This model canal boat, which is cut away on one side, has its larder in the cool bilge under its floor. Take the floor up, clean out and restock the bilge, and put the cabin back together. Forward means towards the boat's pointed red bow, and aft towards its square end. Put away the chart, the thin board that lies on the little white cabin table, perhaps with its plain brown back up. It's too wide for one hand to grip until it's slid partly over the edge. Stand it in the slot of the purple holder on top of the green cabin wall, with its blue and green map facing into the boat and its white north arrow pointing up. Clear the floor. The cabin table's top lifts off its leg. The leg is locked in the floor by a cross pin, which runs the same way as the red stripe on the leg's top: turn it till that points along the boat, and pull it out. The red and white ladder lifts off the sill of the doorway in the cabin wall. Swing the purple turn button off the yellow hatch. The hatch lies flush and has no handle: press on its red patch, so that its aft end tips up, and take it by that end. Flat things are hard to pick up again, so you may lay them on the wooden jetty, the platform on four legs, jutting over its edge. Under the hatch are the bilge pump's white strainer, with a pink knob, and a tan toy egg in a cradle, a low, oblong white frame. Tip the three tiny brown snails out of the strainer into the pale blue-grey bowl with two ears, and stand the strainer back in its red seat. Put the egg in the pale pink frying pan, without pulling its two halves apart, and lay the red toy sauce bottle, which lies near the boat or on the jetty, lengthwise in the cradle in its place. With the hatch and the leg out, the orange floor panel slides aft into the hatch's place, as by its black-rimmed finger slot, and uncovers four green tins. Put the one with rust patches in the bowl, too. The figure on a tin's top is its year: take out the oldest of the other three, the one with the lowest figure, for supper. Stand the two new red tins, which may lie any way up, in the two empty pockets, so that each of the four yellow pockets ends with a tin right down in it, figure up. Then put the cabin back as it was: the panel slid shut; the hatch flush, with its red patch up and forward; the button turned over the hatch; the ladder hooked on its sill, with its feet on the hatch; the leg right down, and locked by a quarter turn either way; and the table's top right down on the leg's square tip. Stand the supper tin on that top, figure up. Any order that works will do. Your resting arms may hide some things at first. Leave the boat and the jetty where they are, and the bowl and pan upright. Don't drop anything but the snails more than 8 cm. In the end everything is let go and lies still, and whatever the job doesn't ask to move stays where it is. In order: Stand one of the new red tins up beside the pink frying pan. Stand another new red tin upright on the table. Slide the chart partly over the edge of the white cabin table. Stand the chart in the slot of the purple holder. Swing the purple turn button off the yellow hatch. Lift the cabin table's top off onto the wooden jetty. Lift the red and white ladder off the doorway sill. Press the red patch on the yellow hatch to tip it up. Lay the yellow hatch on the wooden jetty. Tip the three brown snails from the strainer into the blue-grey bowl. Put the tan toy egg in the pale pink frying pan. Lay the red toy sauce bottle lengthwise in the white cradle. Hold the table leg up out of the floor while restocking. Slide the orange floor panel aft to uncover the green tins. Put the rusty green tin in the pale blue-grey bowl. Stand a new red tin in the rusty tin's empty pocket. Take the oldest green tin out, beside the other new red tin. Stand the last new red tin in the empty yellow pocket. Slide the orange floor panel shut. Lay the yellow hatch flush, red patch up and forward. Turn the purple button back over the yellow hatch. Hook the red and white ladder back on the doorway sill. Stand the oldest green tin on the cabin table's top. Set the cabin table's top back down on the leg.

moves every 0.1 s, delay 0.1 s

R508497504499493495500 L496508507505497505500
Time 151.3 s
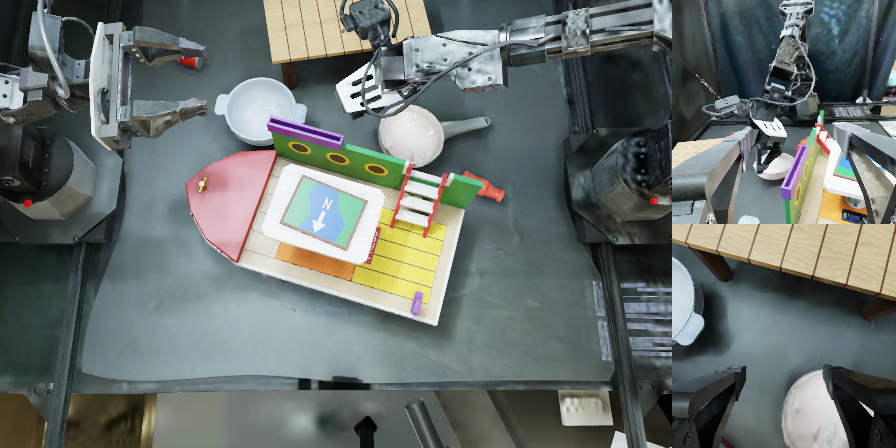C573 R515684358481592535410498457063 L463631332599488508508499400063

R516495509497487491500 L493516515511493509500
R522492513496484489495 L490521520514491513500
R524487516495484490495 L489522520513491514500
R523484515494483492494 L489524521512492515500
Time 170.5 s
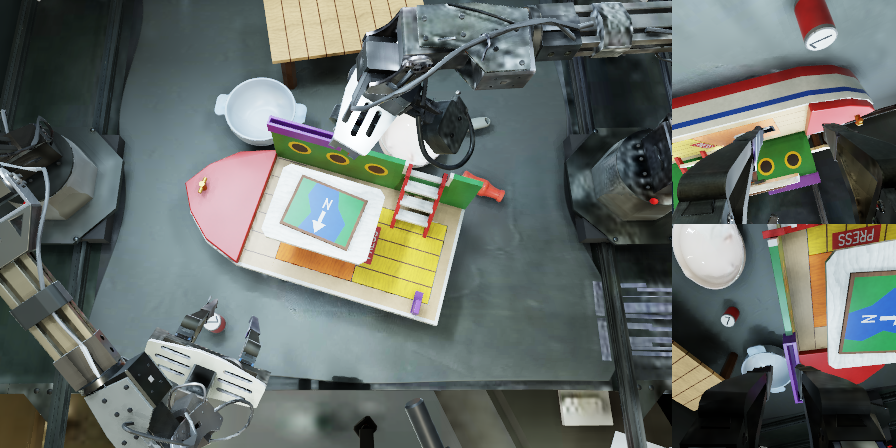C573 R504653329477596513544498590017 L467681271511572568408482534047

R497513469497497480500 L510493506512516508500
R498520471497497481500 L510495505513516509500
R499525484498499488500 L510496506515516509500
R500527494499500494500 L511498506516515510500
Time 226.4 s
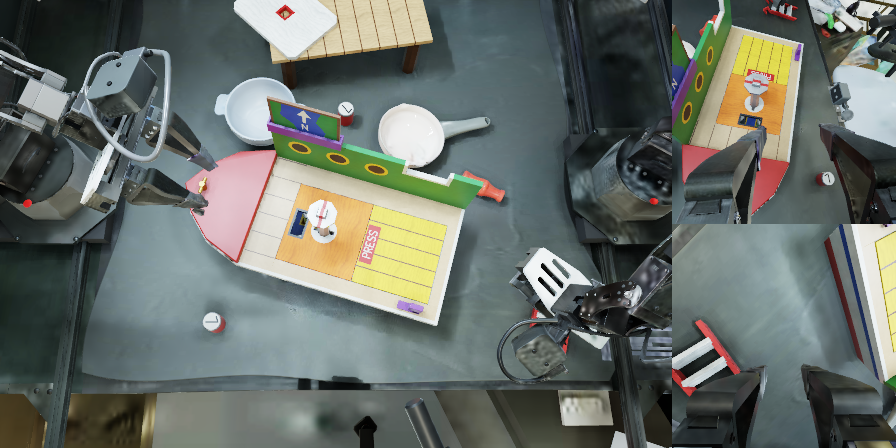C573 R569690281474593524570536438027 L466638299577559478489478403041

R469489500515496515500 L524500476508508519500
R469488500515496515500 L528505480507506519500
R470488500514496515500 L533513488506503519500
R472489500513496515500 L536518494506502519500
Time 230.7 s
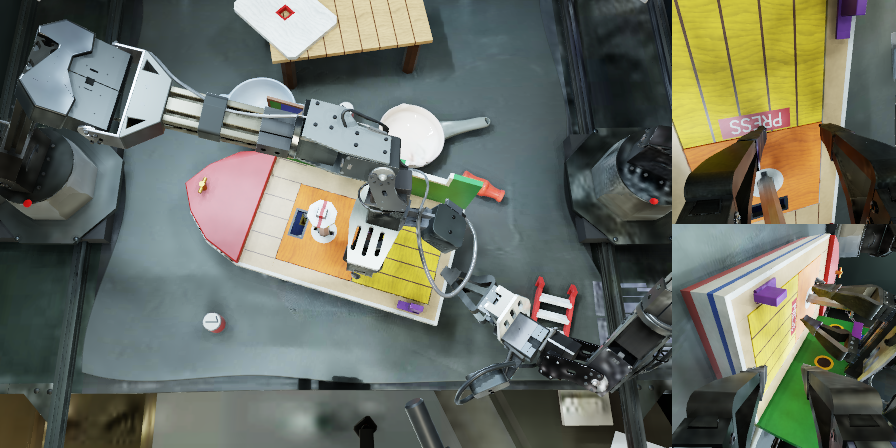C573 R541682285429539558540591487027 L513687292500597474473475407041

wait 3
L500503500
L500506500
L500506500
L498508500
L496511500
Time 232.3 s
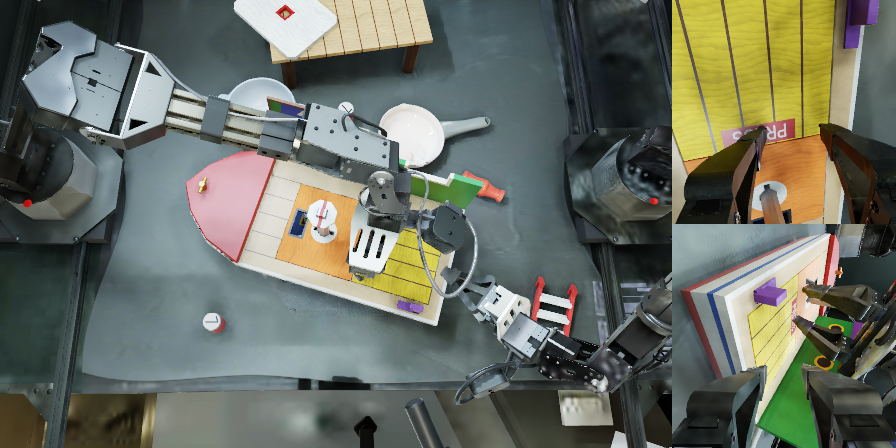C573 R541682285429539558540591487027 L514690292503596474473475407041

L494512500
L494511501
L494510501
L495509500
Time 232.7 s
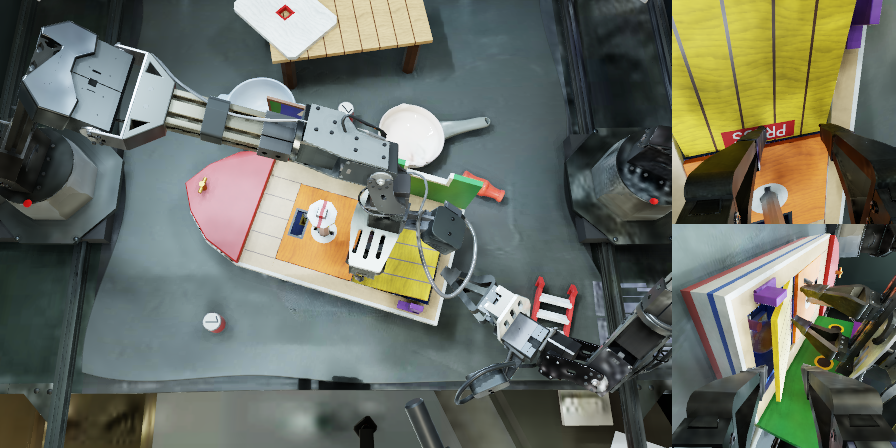C573 R541682285429539558540591487027 L514690292503596473473475407041

L495510500
L495509500
L495508500
L500500500500500500500
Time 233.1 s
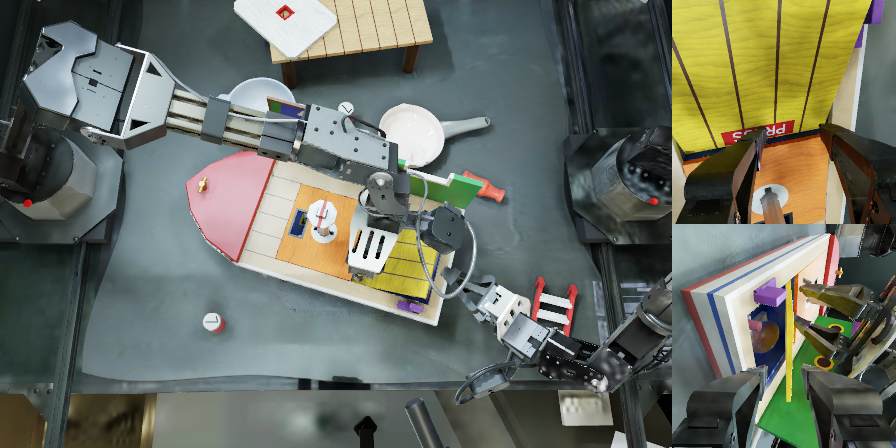C573 R541682285429539558540591487027 L514691292503596473473475407041

hold
L499501501
L498500501
L498499501
L498498500
L498497500
L498497500
L499497500
L499497500
R495502504 L499497500
R491505508 L499497500
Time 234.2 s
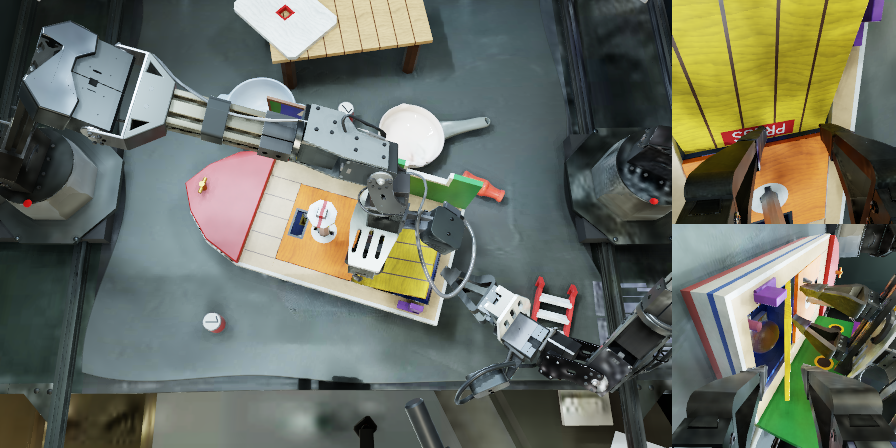C573 R541682285428539558540591487027 L514691292502596473473475407041

R490505508 L499498500
R491506508 L500497500
R492506505 L500497500
R493507506501500501500 L500497499
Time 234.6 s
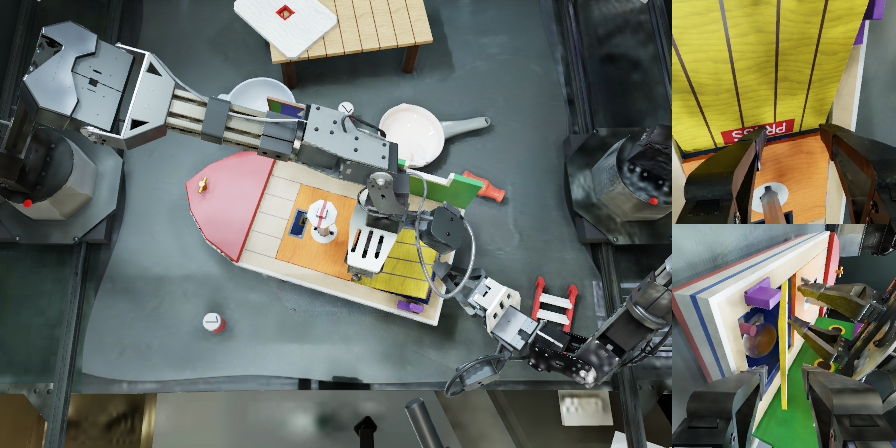C573 R538683288428539558539591487027 L514691292502596473473475407041

R494508506 L500497499
R496507504 L501497500
R496507505 L501497500
R495507505 L501497500
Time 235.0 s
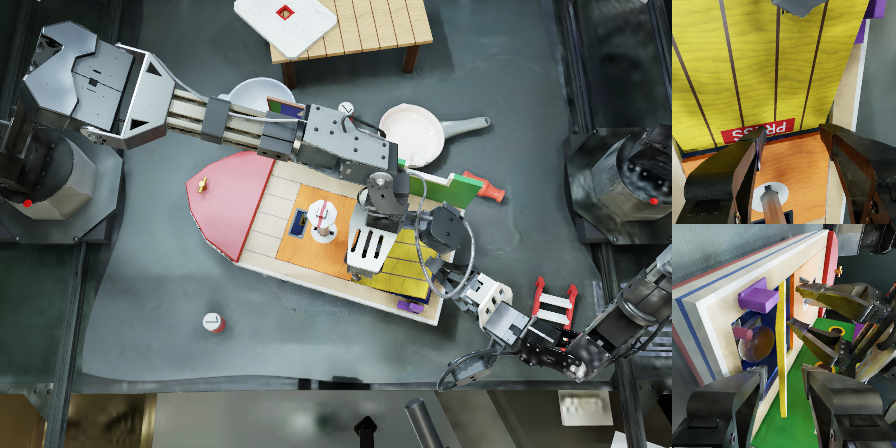C573 R536684289428538558538592487027 L513691292502596474473475407041

R496507504 L501497500
R498506503
R499505501
R500504501
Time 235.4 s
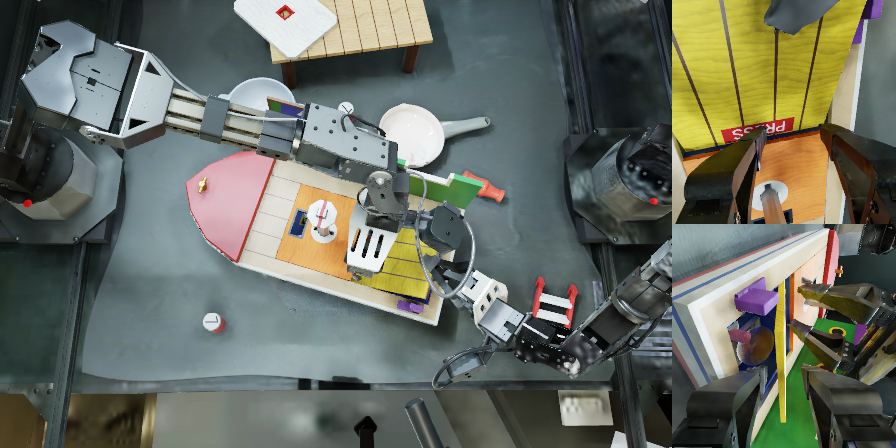C573 R534684290428538558538592487027 L514690292502596473473475407041

R500505501
R500505501
R500503501
R500502500
hold
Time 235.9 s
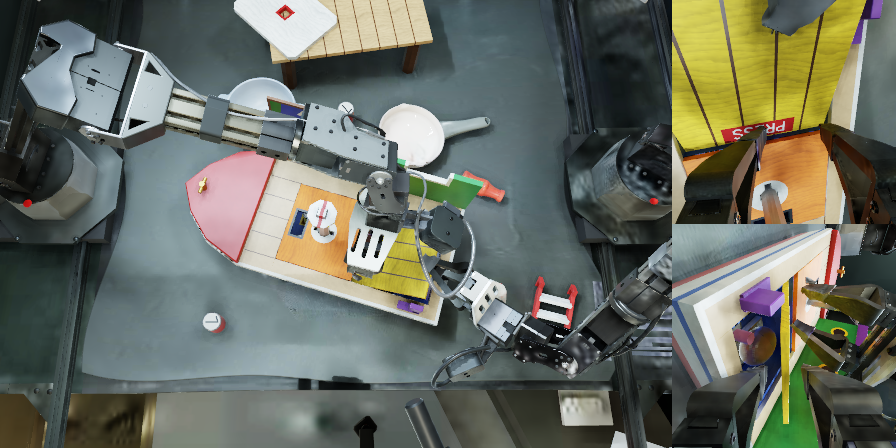C573 R534685290428538558538591487027 L514690292502596473473475407041

R500501500500500500474
R500500500500500500474
R500500500500500500487
hold
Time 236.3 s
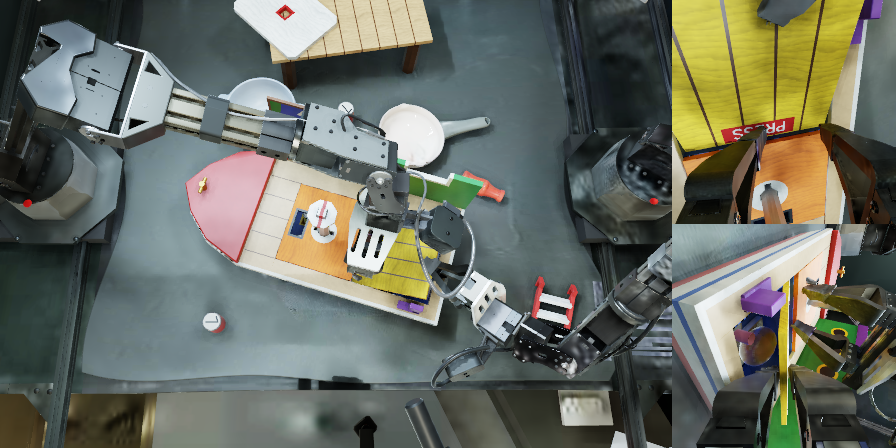C573 R534685290428538558538591488006 L514690292502596473473475407041

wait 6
L497487498500500500508
L495473496500500500508
L493463490501499498518
L493461484501499496515
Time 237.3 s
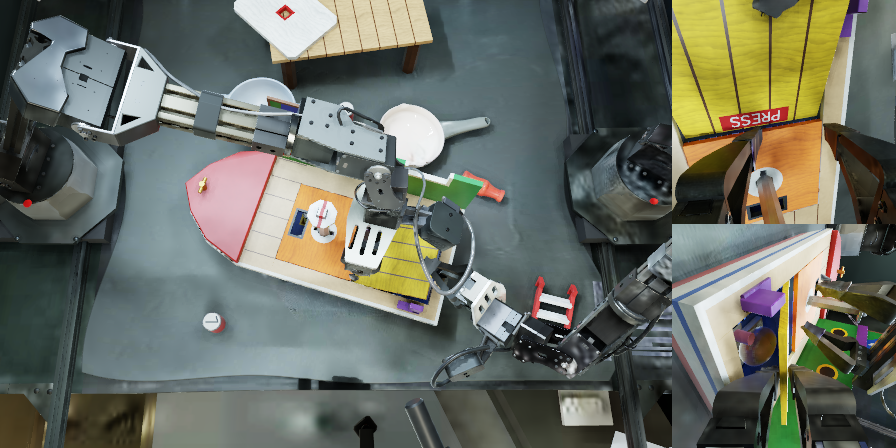C573 R534685290428538558538592488006 L512685292502596474475475407051

L492463480501499496508
R504496499499500499496 L493472483503496491500
R508492498 L494480489504492486500
R513478495 L493489493506489483500
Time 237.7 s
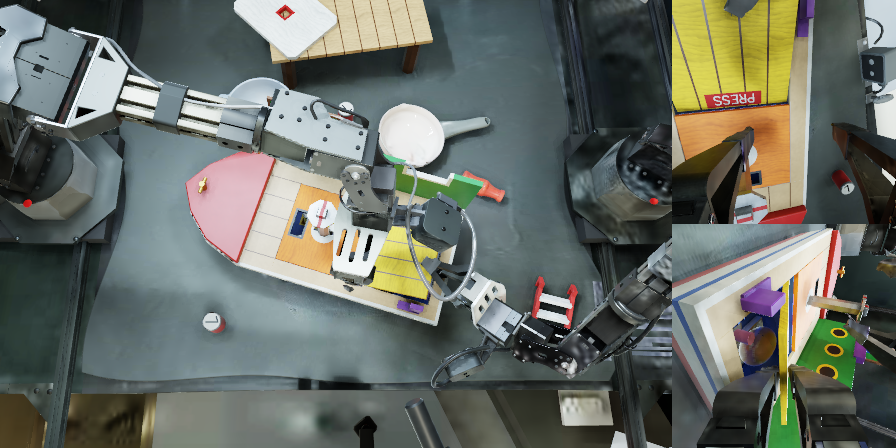C573 R534685291428538558539591488006 L510673287511596476478479405062

R515465494 L492497494507488483500
R511470495 L494502495505493489500
R508467496495497502496 L494504495504495490500
R507462496491493502496 L494506498505493489500
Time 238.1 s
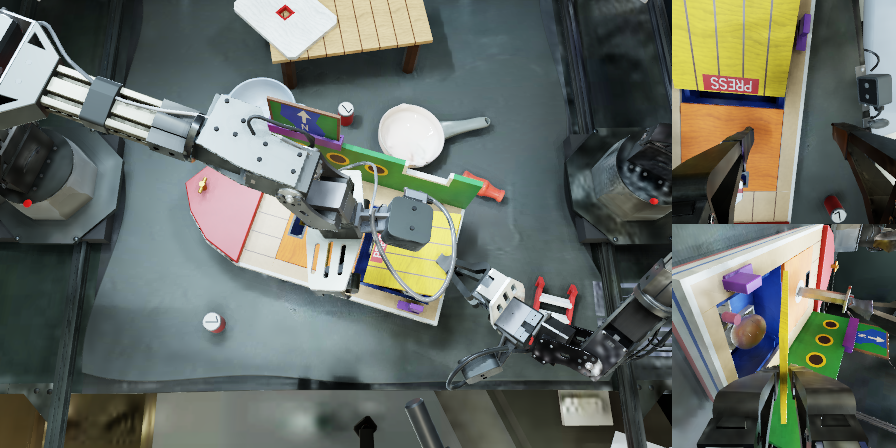C573 R539678290429540558540591486006 L508669285531594484488487402062

R507462496490492503496 L495505498505493489500
R507461496487490503496 L493506494505493488500
R506459497484488503496 L492507495505492486500
R505467497488490503496 L494507496504495489500
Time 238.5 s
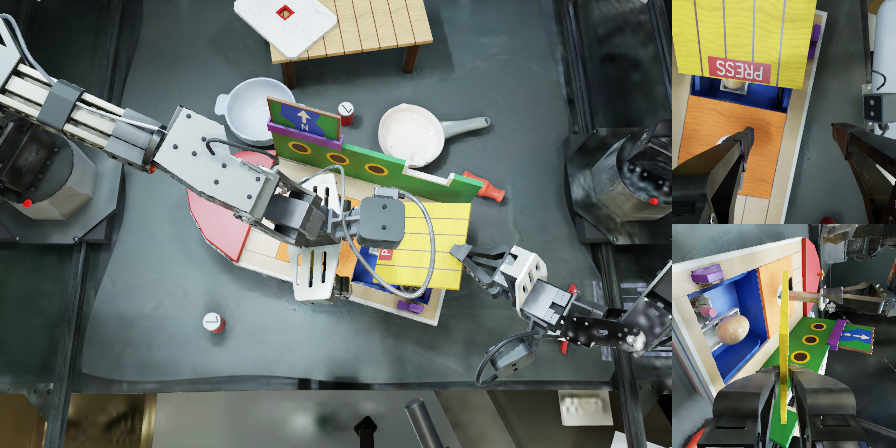C573 R541666290424546547540589478006 L506668285546588493499492400062

R505467501487489503496 L494507496506494489500
R505465506486487503496 L493509497508490487500
R503472504489490503496 L494509497507494491500
R502475513490490504496 L494510494507497491500
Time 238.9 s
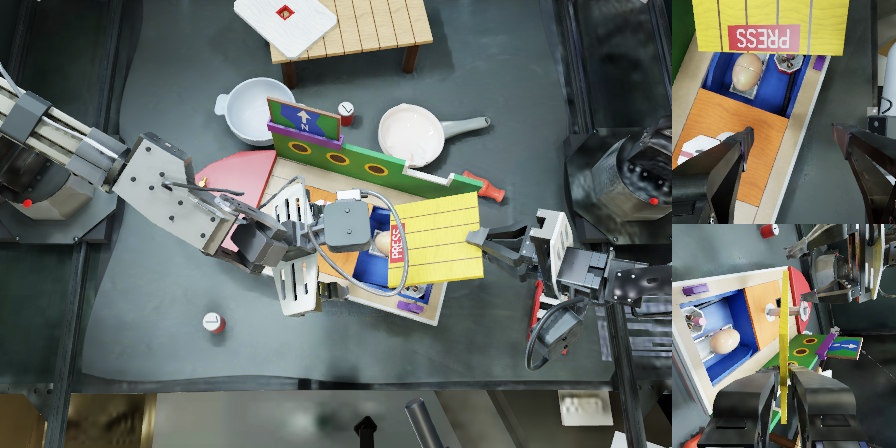C573 R543655291418550528541586468006 L504668284559580503511495401062

R504475520490487505496 L494512498507494489500
R503477518491489505496 L495512499507495490500
R502481524494491506496 L494514495507498491500
R503486529497491507496 L495515497506497490500
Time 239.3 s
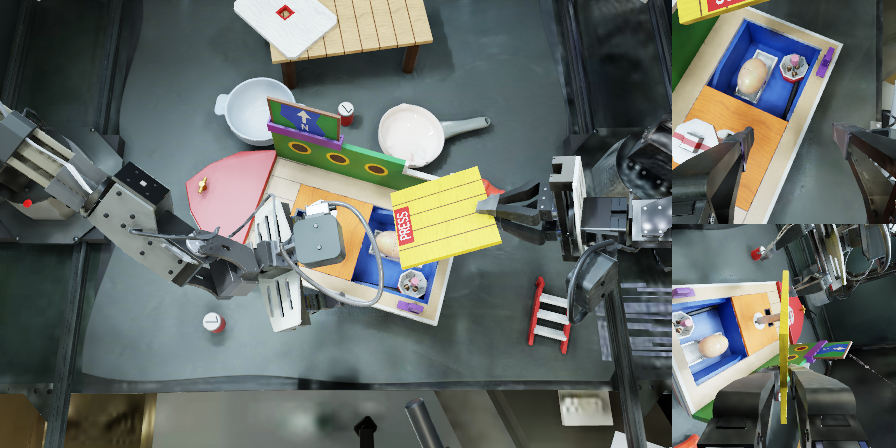C573 R544647298413548513541583463006 L502669283569572512520497402062

R502485536497492508496 L495518498507496490500
R501489525498494506496 L496517498507498493500
R501490525500496507496 L496524498508498494500
R502491527503497508496 L496532500508496493500
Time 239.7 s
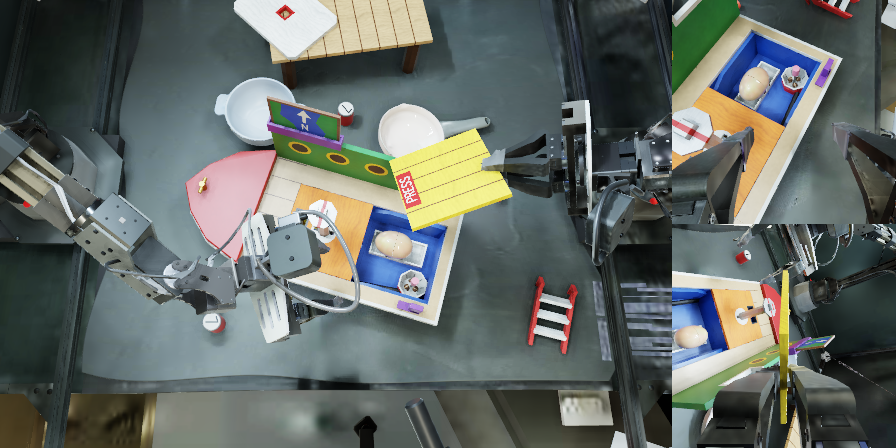C573 R546643310409541504537585463006 L501670282577562518526495404062

R502489536504499510496 L495536500508495492500
R501492527504499507496 L495530498508497495500
R501494527506501506496 L497522499507500498500
R500496530509501505496 L498517501506501501500
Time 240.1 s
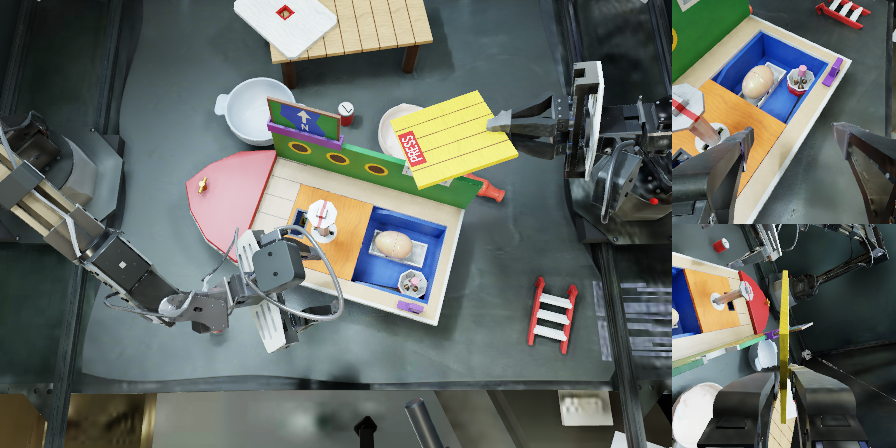C573 R547640322405531506528590467006 L501676281581553525533495406062

R500496538511503506496 L498516502506501502500
R500496529507503504496 L498516502505501502500
R499502527507502502496 L498516502505501502500
R498507528509502500496 L498515502505501503500
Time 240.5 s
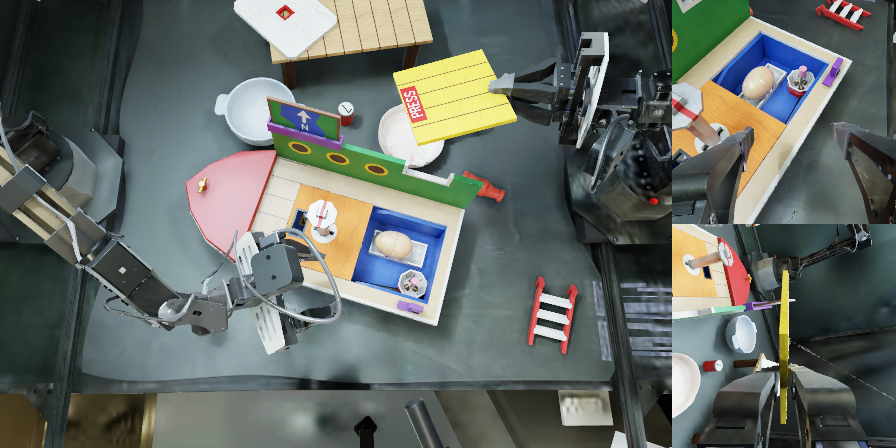C573 R548638334404524513521595477006 L501676281581552526532496405062

R498510538510504499496 L498511501503501502500
R497509528507503498496 L498507500
R496513526506501496496 L499504500
R495517526506500495496 L499502499
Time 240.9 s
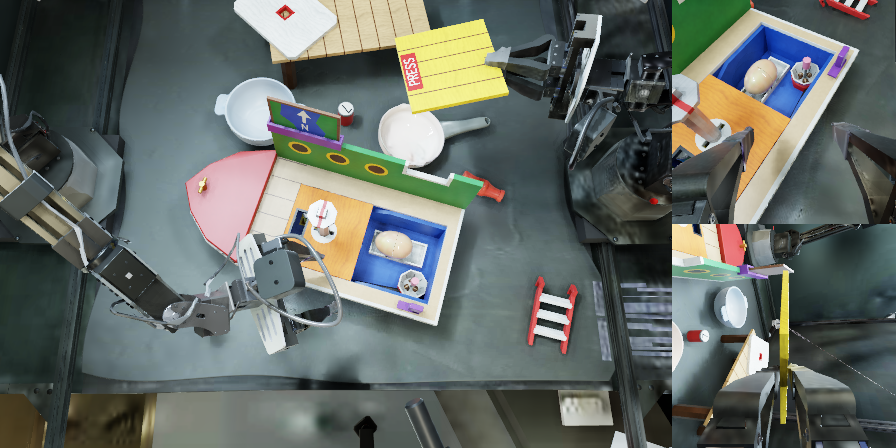C573 R548641345405522521519597488006 L500679282580553527532500405062

R496521535506501494496 L500500499
R496515526503501496496
R495516525501499497496
R494517527500498497496
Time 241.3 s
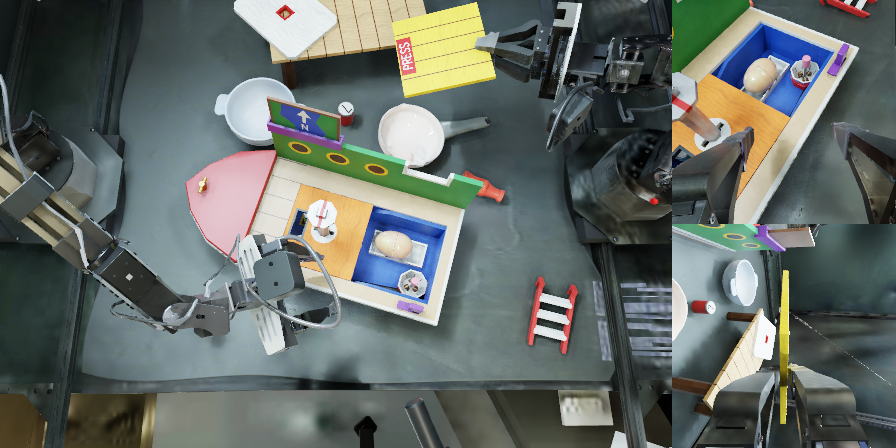C573 R547647355407526524525597495006 L500680281580553527531500405062

R495519536500499498496
R495512528
R494508528499498502496
R492510531499496503496
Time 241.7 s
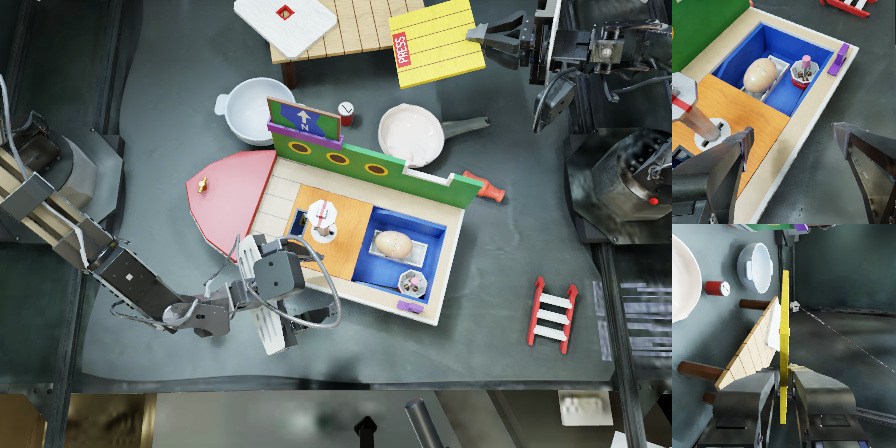C573 R547655365408530524530595496006 L500680281580553527531500405062

R493513539499496504496
R494508530499498504496
R494508529499497506496
R493510532500496509496
